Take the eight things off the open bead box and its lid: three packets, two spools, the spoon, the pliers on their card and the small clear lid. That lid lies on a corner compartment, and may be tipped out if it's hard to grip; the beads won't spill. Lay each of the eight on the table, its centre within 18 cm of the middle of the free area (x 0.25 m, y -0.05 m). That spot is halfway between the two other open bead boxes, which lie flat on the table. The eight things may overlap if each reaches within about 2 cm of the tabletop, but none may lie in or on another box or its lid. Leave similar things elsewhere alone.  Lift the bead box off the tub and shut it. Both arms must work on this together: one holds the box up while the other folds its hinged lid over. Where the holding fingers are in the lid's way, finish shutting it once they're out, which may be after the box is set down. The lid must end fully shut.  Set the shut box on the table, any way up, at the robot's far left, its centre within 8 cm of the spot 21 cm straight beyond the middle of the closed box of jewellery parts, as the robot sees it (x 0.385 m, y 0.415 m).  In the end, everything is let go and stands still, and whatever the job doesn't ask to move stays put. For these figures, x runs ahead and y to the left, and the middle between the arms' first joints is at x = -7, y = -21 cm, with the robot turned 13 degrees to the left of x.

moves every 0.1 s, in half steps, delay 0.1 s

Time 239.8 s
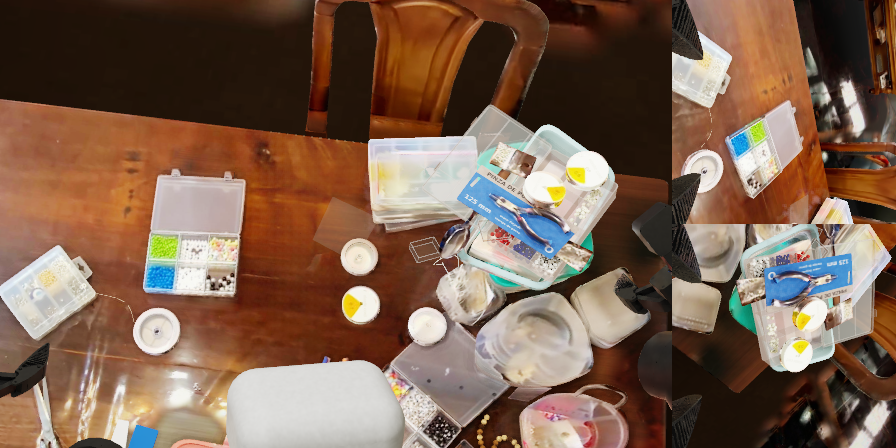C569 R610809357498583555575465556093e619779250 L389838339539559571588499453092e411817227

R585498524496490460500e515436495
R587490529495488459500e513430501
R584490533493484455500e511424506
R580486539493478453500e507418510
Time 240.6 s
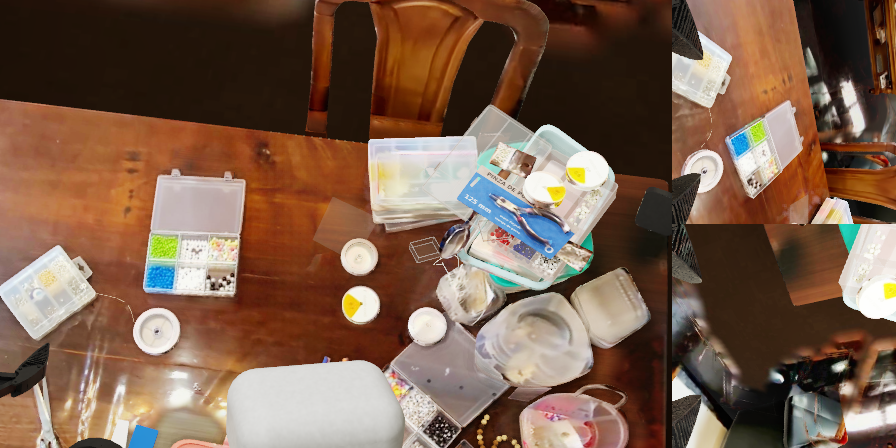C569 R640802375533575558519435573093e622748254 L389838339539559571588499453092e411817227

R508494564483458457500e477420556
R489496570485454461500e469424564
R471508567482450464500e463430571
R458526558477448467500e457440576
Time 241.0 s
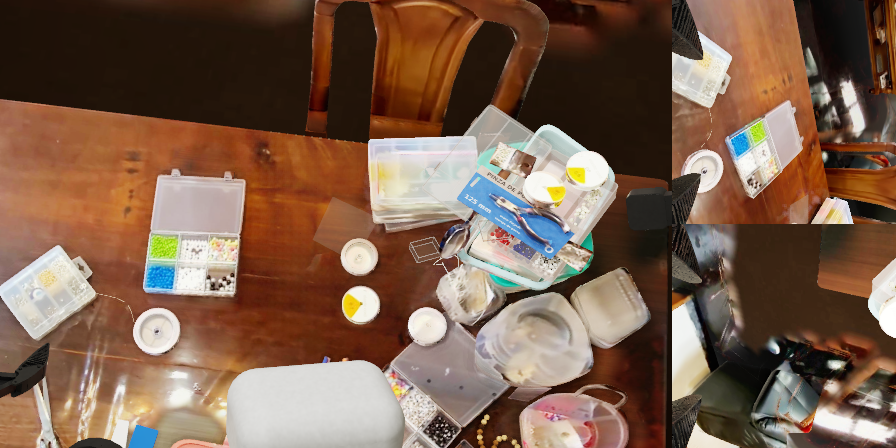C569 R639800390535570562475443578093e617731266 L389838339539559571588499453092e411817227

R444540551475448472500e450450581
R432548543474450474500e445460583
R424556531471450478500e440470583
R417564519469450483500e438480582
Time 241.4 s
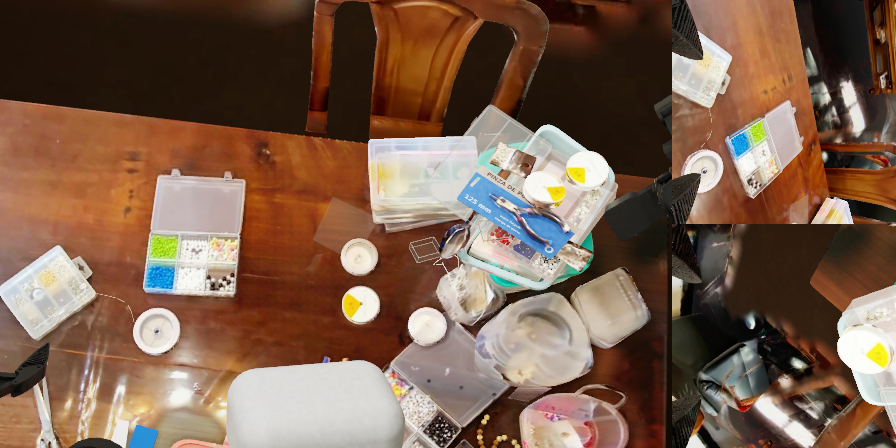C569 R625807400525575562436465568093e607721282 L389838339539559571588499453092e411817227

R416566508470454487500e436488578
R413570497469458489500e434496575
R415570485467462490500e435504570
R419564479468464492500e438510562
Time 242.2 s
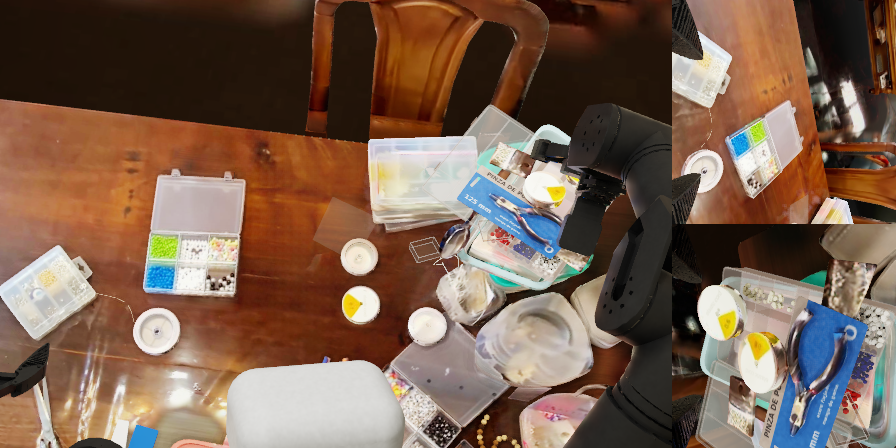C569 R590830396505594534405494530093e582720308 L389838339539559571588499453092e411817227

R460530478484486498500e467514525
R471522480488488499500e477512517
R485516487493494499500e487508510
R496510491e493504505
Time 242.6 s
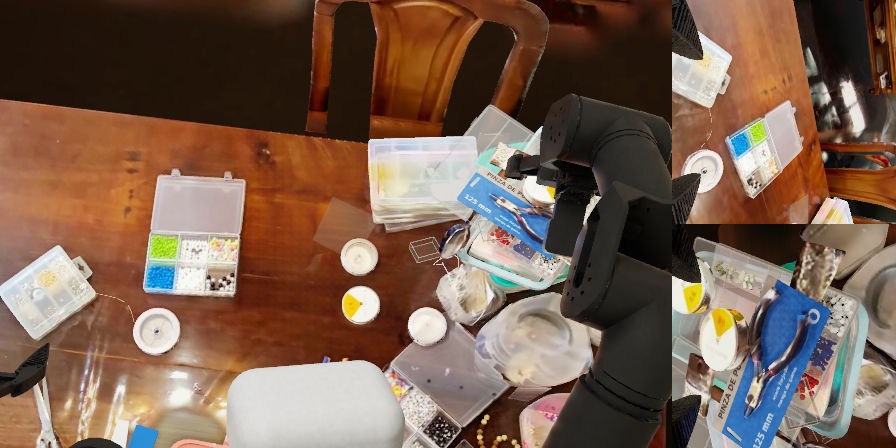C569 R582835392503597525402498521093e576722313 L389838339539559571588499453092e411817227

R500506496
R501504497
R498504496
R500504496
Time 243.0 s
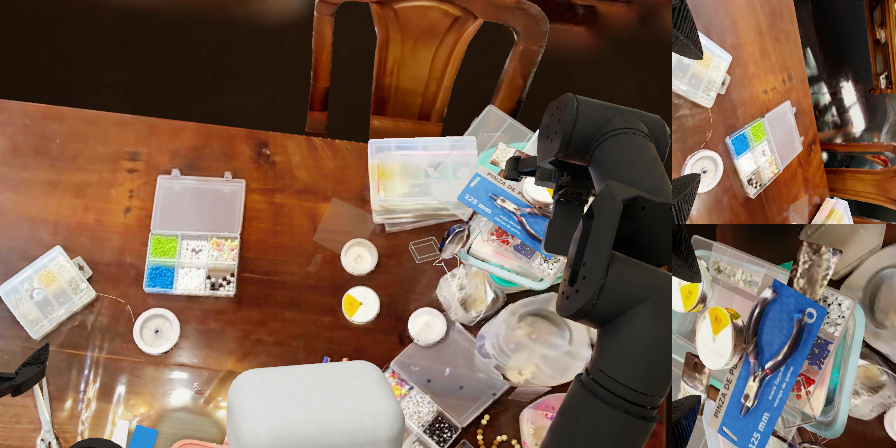C569 R582835392503597524402498521093e575723313 L389838339539559571588499453092e411817227

R500504496
R500504496
hold
hold
hold
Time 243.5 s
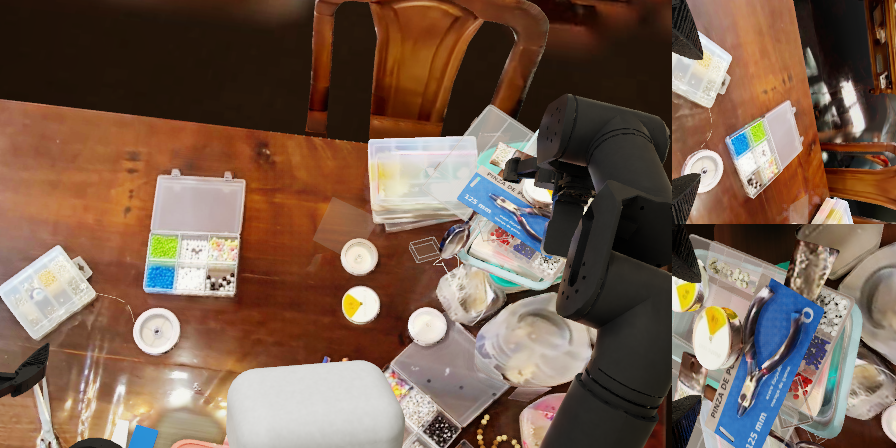C569 R582836391503597523402498521093e575723313 L389838339539559571588499453092e411817227

hold
R502512504500500500494
R502524505502498499494
R501528508502498499488
R498528505500500500489
R498526510500500500492e518528505
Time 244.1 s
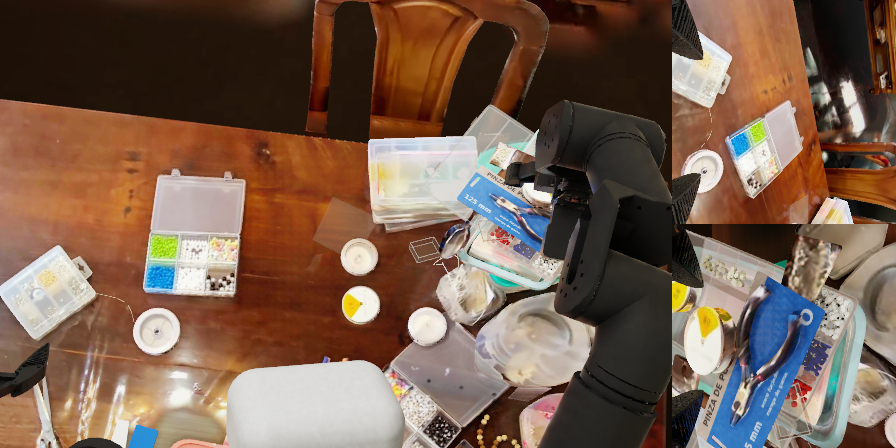C569 R583840392504597524402499520084e575726314 L389838339539559571588499453092e411817227

R495526509e519530505
R489514509
R490502507
R492496506503500501494
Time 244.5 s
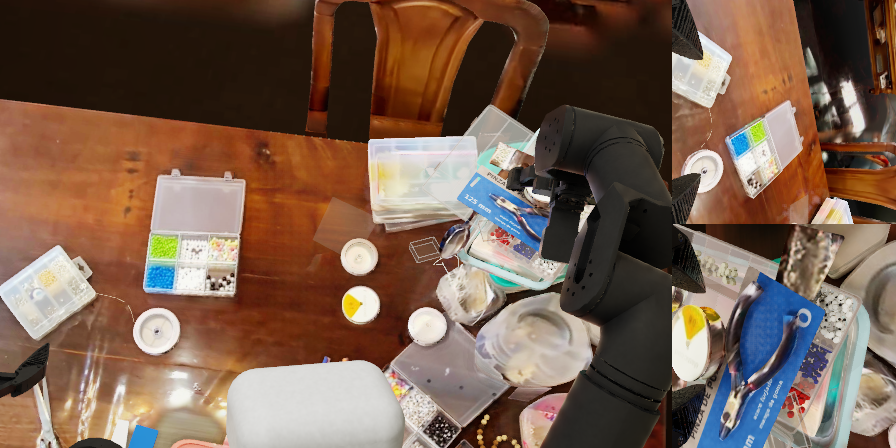C569 R584845392504597523402499520078e578730315 L389838339539559571588499453092e411817227

R492496506501500502494
R491494504501500502488
R491494508503498501488
R492498501501498502488
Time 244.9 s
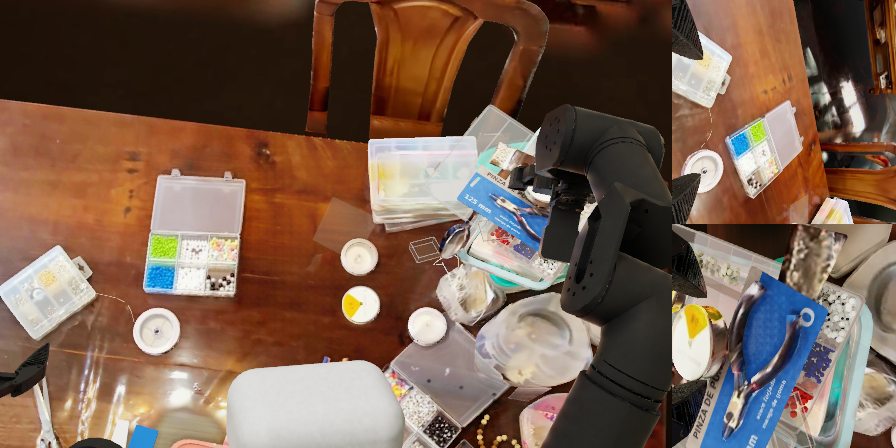C569 R583845393504597524402499521069e578730315 L389838339539559571588499453092e411817227

R497496503500500500488
R499498503500500500488
R498500501500500500494
R499502498500500500494
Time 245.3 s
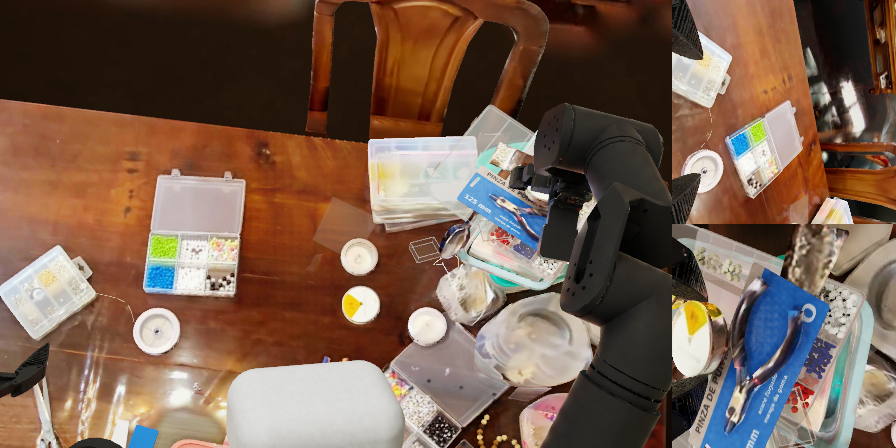C569 R583844393504597524402499520064e577730315 L389838339539559571588499453092e411817227

R493478499500498500494
R487452501500498500504
R456432495507486501500
R425430483512472501500
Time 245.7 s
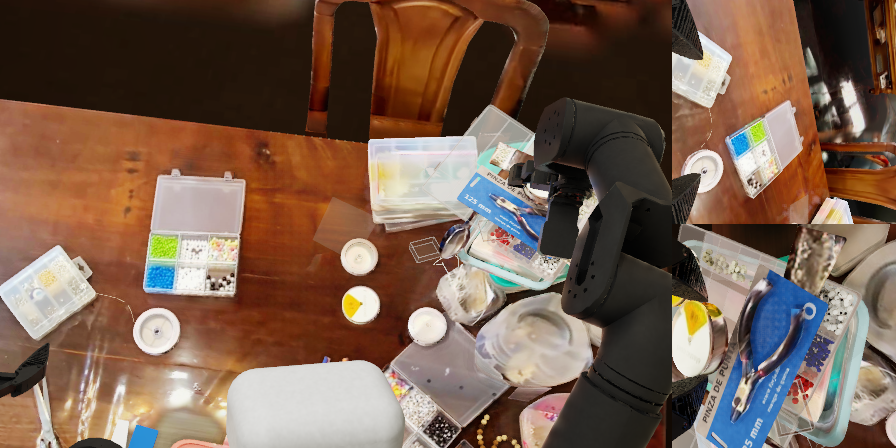C569 R580839393503597524402499518064e578726313 L389838339539559571588499453092e411817227

R408432468510468502500e516432452
R408434468510470502500e516444452
R407434471511470504500
R408434470511468504500
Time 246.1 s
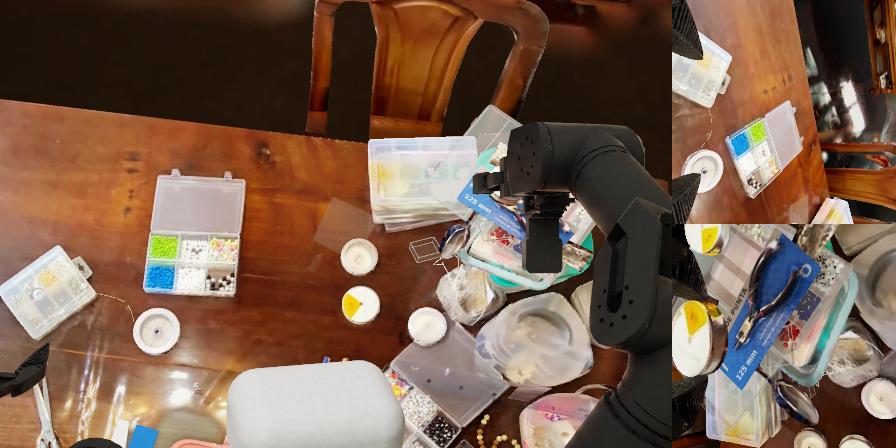C569 R563826387496595531400497496064e579713305 L389838339539559571588499453092e411817227

R408436470511468504500
R409436472510470502500
R445460485505482502500
R483484496
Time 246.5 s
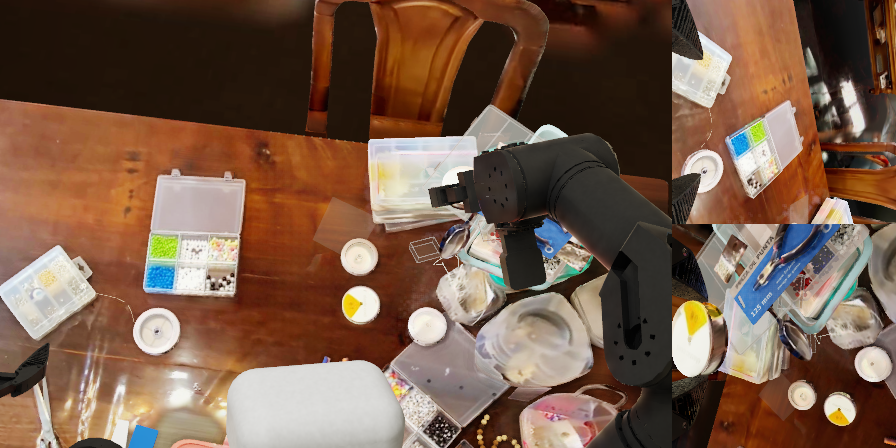C569 R546814381487593535403496475064e579705298 L389838339539559571588499453092e411817227

hold
hold
hold
R500508500501500497500e497502503
R495528502499496494500e495512518
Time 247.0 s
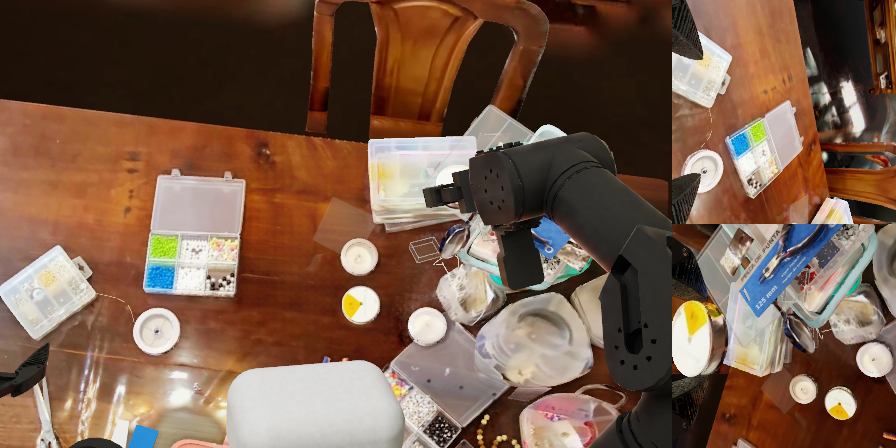C569 R545813381486592536404496474064e579705298 L389838339539559571588499453092e411817227

R484558503498490490500e490530537
R467586506496484486500e485548555
R451610502498480486500e479564566
R430626496499476487500e476580570
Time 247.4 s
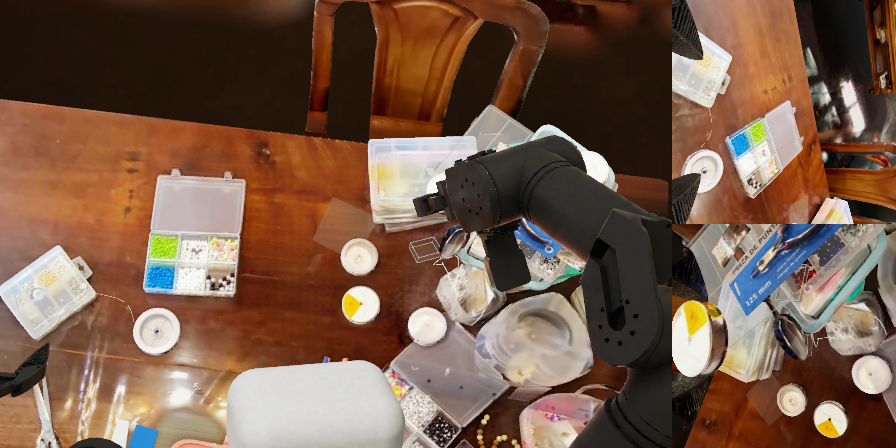C569 R541825383492593535406505466064e576712305 L389838339539559571588499453092e411817227

R413642481497474488500e472598571
R390646474499472494500e467614569
R369646459500472500500e465624559
R356640445502476505500e464632548
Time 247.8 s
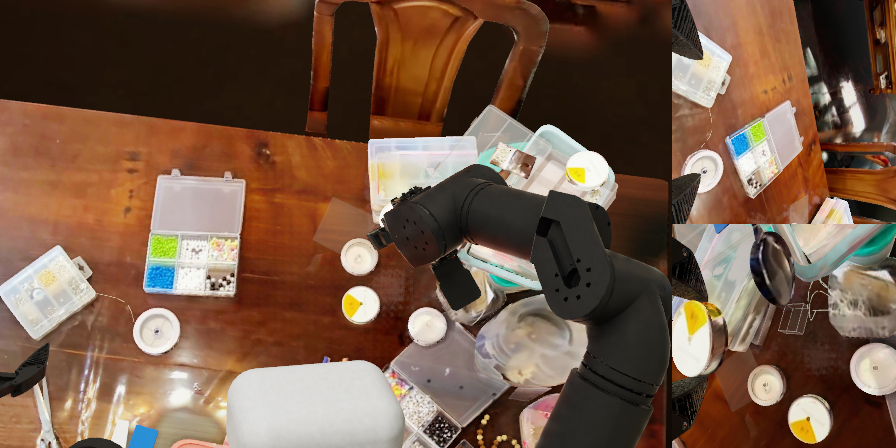C569 R524852381493593536415513449064e570731318 L389838339539559571588499453092e411817227

R344628433503478512500e462636534
R341612421500482515500e461634521
R346592417501488517500e460628509
R355570419502492519500e464618498
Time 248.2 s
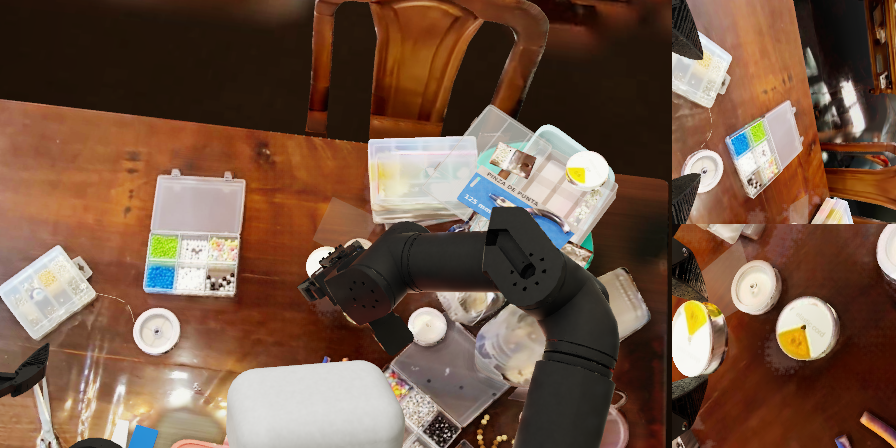C569 R494876370481591538422510438064e563757324 L389838339539559571588499453092e411817227

R372552423500496520500e469602489
R396536437499500518500e472582486
R424524450499500512500e479562487
R454514470499500507500e487538490
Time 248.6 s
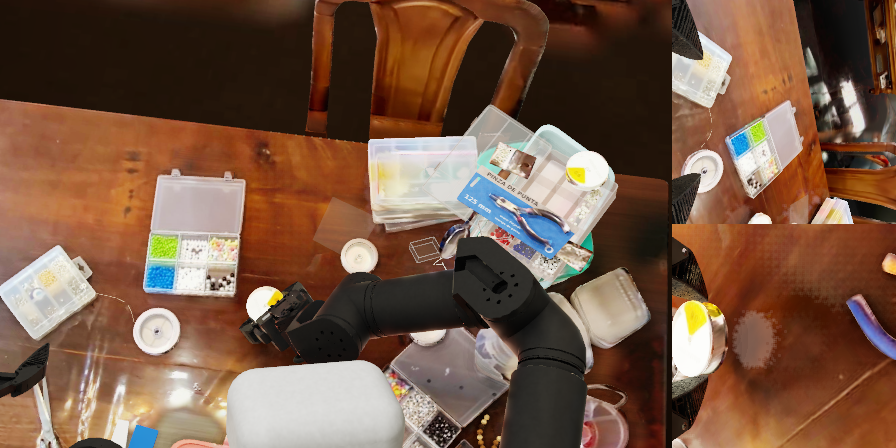C569 R471885357470587538423502436064e557775323 L389838339539559571588499453092e411817227

R479504487e494516496
R495500498
hold
hold
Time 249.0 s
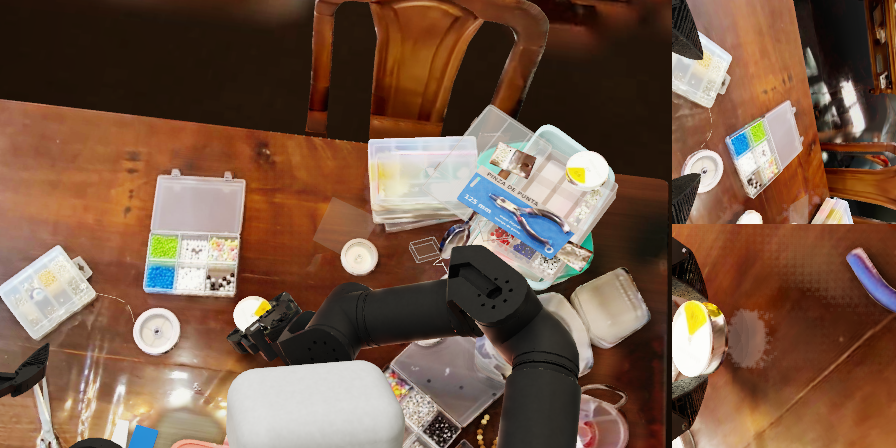C569 R467886354468587538423500436064e556779322 L389838339539559571588499453092e411817227

hold
R498512501500500500490
R500522500
R500530496
R504534494e504540483
R506524493499500498514e507534486
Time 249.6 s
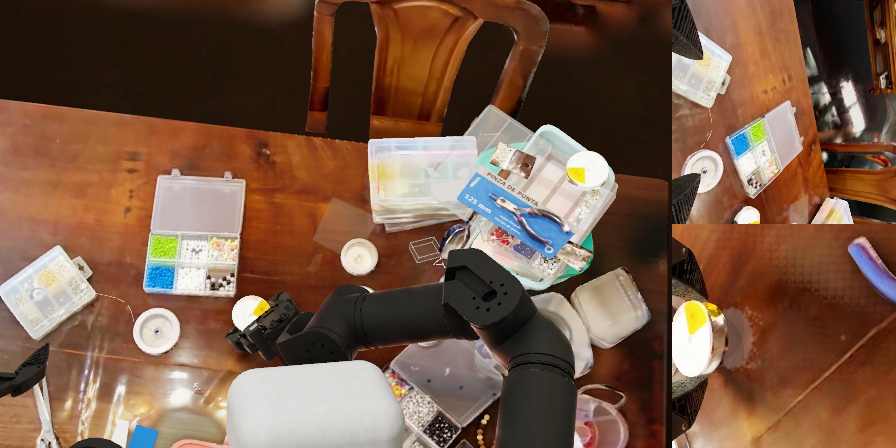C569 R466890355468586538424500435064e555781321 L389838339539559571588499453092e411817227

R500508496498504501513
R497500499501500502510
hold
hold
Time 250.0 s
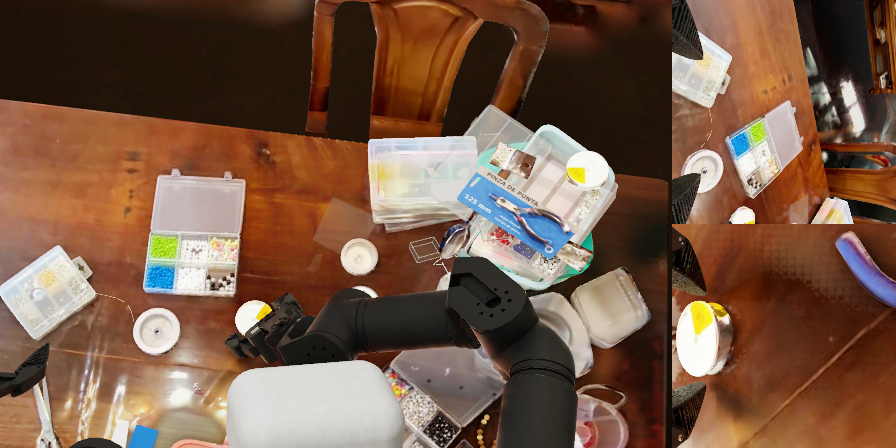C569 R466892355468586539423500436076e556785320 L389838339539559571588499453092e411817227

R500502496
hold
R503468503499504498500
R508432509499508498500
R508400534502518499500
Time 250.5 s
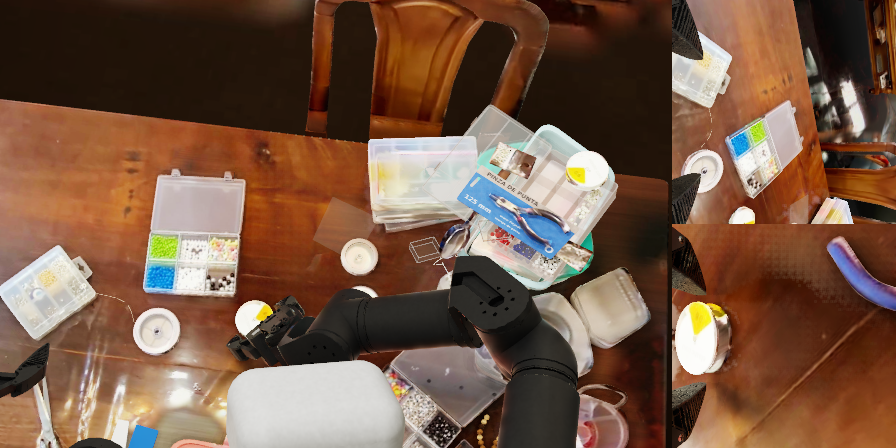C569 R468889354470587538422500437076e557784320 L389838339539559571588499453092e411817227

R517396545504526498500e526474504
R516394547504528498500e523480503
R517396543502530499500
R515394544504530498500
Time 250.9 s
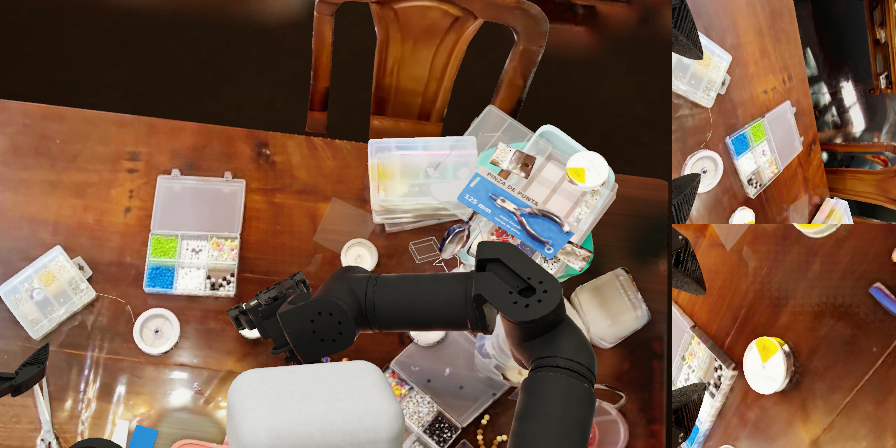C569 R472869361480588544412503453076e562778322 L389838339539559571588499453092e411817227

R516394547503530497500
R518396547503528497500
R516394547505528498500
R508434529504516500500
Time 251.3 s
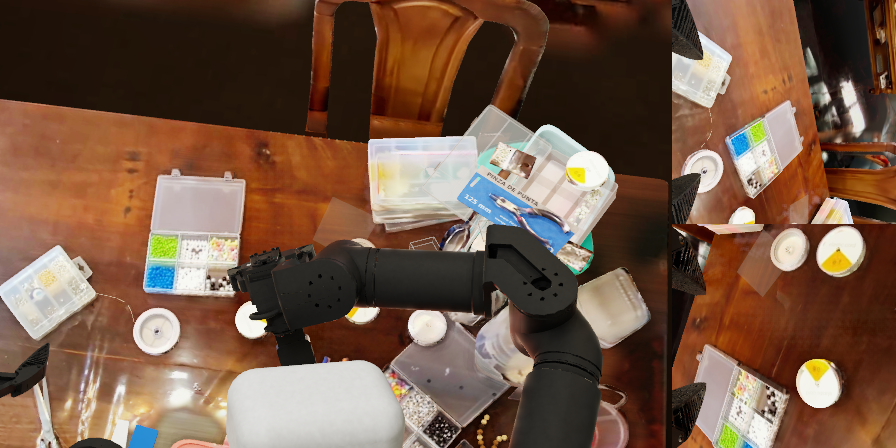C569 R477849369493588547404507474076e562771323 L389838339539559571588499453092e411817227

R497474512
R499496503
R499496503
R499496503
R499496503
R499496503
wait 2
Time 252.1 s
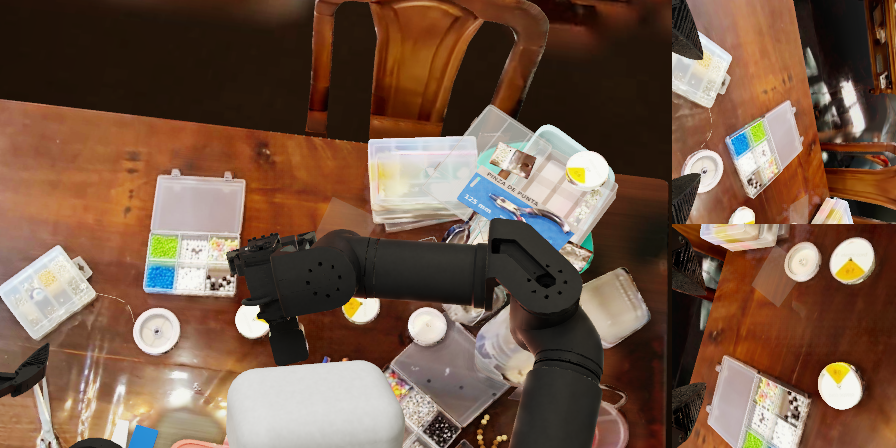C569 R477844371495587549403507478076e562769324 L389838339539559571588499453092e411817227

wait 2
R525498522500508500500e508500499
R598494575503532497500e535502491
R702490632505560491500e572504479
R797490649504582489500e597506466
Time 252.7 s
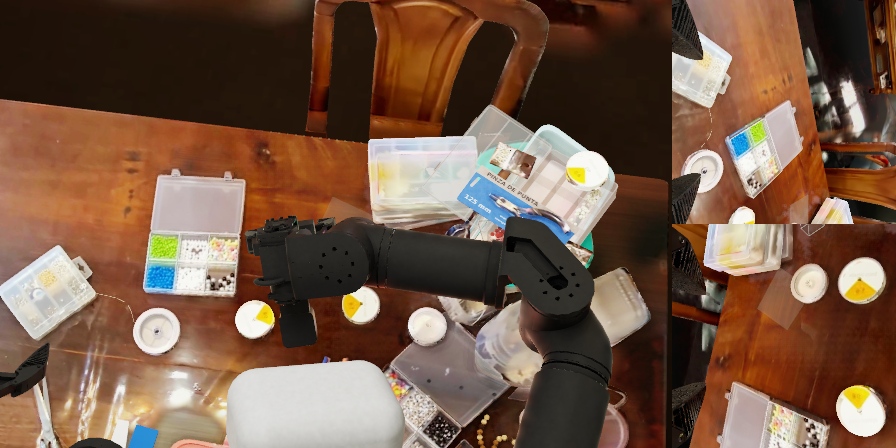C569 R491842382504586550401509493076e566768323 L389838339539559571588499453092e411817227

R701494589502552495500e566504476
R730494561501556493500e567502468
R816488543500576489500e587502453
R753492529500560491500e566502462
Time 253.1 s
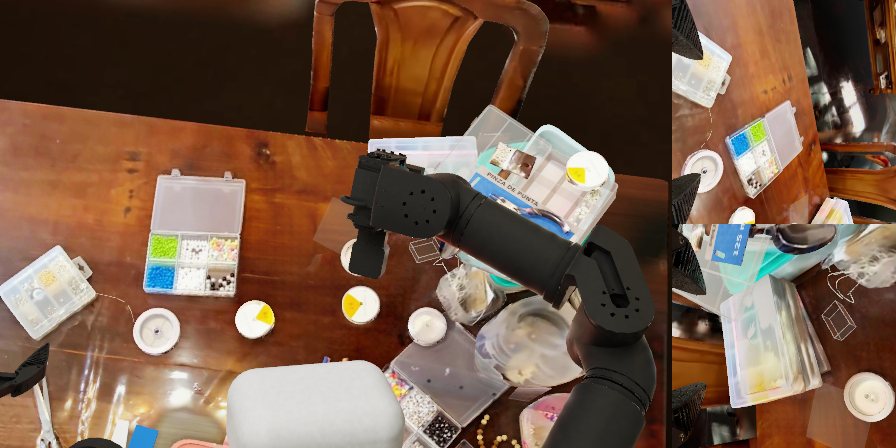C569 R543840401532584543409515539076e581769317 L389838339539559571588499453092e411817227

R709492493499550494500e554500463
R720490473499552494500e555500461
R707488470499548492500e551498462
R575500482498518496500e518502486
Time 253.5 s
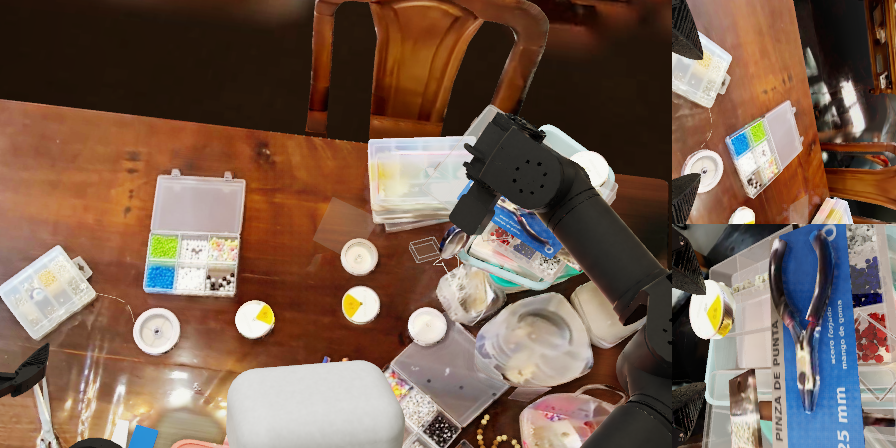C569 R592837401551582526433519571076e594768309 L389838339539559571588499453092e411817227

R508504494
R499504498
R501504497
R501504497
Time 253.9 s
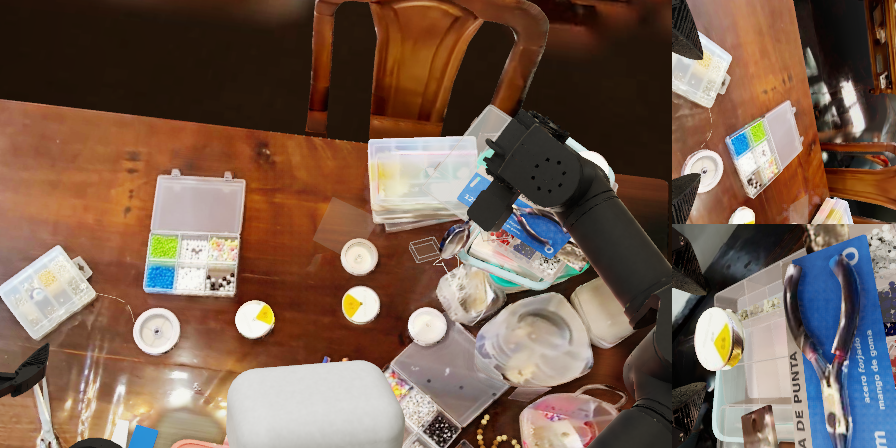C569 R597837399553582524436520574076e596768308 L389838339539559571588499453092e411817227

R501504497
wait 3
R508510503
R511520506503502501500
R514526507
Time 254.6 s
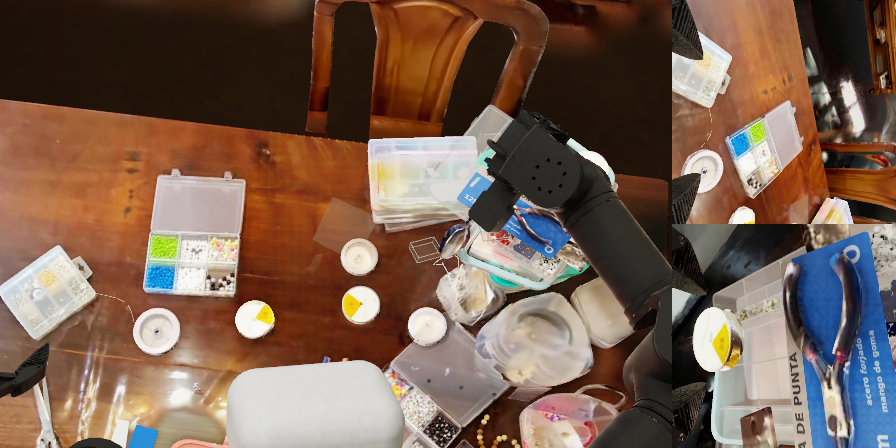C569 R598838400553582524436519575076e596769308 L389838339539559571588499453092e411817227

R513528505
R515526504500502500500
R515528504
R510520502
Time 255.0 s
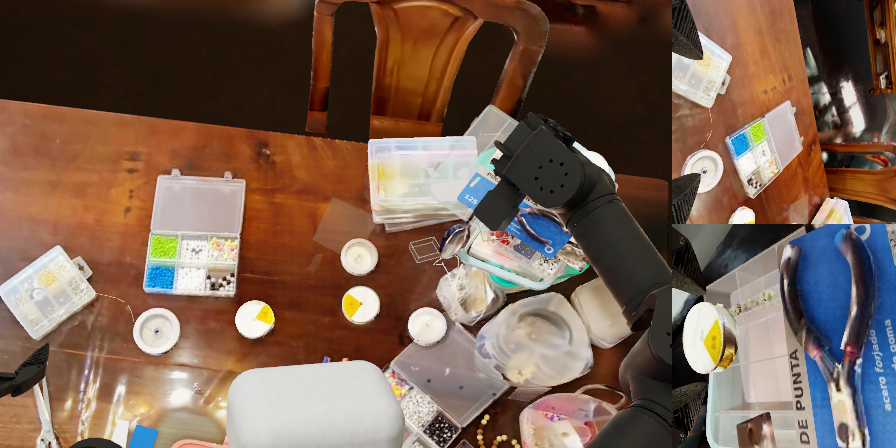C569 R600842402552582524437518576076e595770308 L389838339539559571588499453092e411817227

R504510498
R499504498499500498494
R499504498499500498494
R499506498500500500488
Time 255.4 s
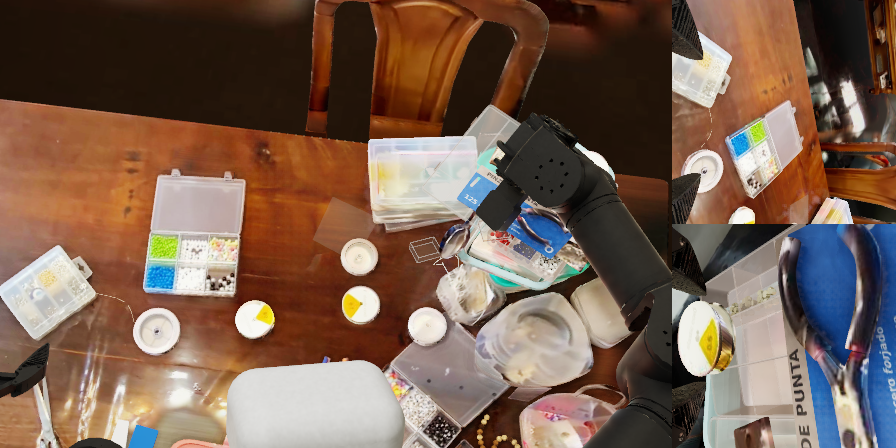C569 R601843402553581524438518576074e594771308 L389838339539559571588499453092e411817227

R499504498500500500488
R501502497500500500488
R502500499500500500488
R502500499500500500488
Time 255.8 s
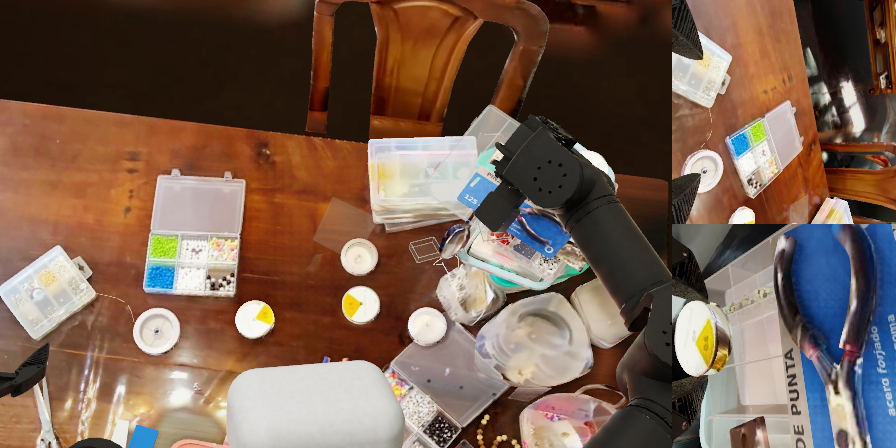C569 R601844402553582524437518576064e594771308 L389838339539559571588499453092e411817227

R502500499500500500494
R502500499500500500494
R492476501500498500494
R483454505500498500504
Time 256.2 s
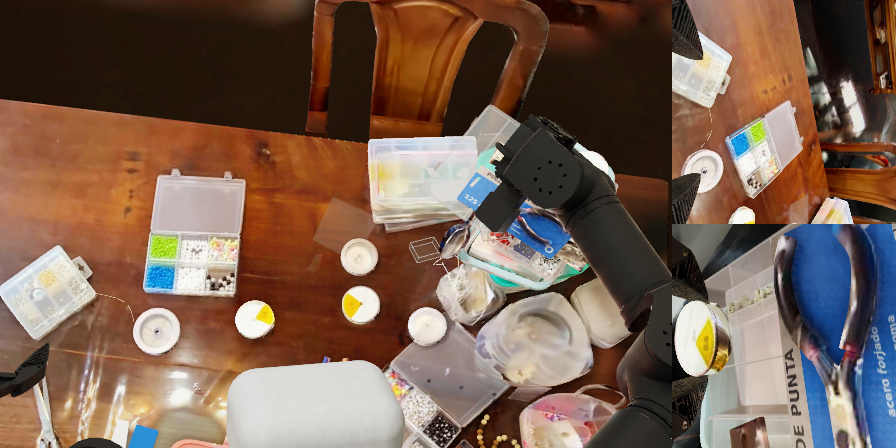C569 R601843401553582524437518576064e595771308 L389838339539559571588499453092e411817227

R447434519502484504500
R415426526502472505500
R404422529503468507500
R402424530501468508500e489456516
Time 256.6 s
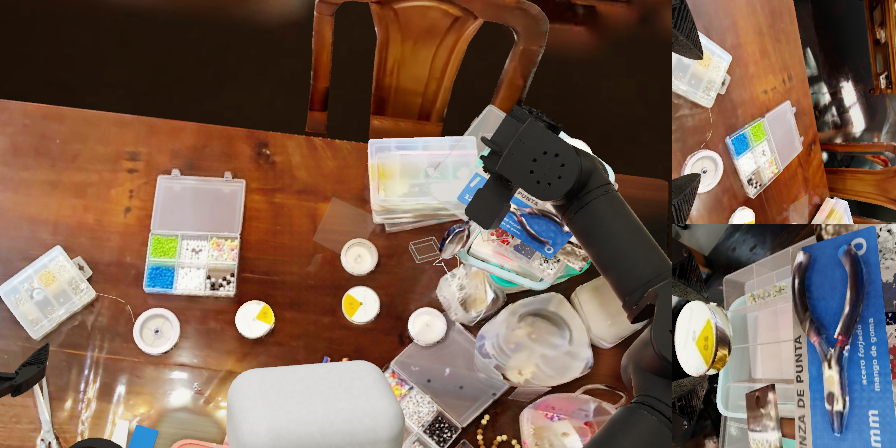C569 R590833403548583529428518567064e594766309 L389838339539559571588499453092e411817227

R402426530503468507500e484454518
R403428527502468505500
R403432523501468506500
R405430527502468505500
